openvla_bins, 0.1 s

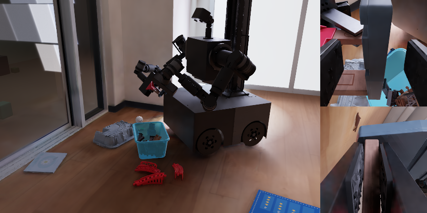R -10 -95 1880, 52 52 -68, 60 -79 -14, 10. L 20 -105 1783, -6 23 97, 78 62 -9, 44. Camera 950, 0 -94 -34

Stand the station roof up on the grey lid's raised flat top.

128 128 128 128 128 128 0 129 122 115 128 129 127 128
